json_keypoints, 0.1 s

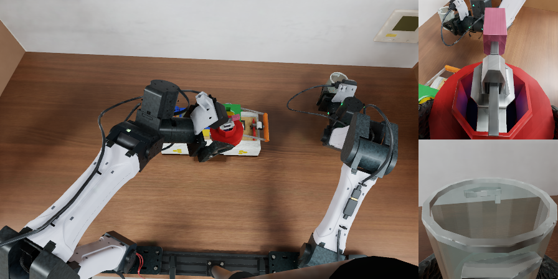R 588 -416 52, 97 -14 -17, -15 -99 -1, 62. L 276 -4 273, 24 -87 -43, -96 -27 1, 79. Camera -32 33 836, 45 0 -89, 3 -100 2
{"right": {"points": [471.5, -399.3, 72.4, 594.5, -375.7, 52.1, 582.4, -457.2, 51.3]}, "left": {"points": [247.2, 99.9, 325.4, 228.3, -17.8, 274.1, 323.7, 9.1, 272.9]}}

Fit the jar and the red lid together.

{"right": {"points": [468.5, -398.9, 93.6, 589.3, -395.8, 78.1, 583.1, -437.1, 78.1]}, "left": {"points": [247.3, 100.0, 325.4, 248.3, -12.1, 273.7, 303.8, 3.6, 273.0]}}
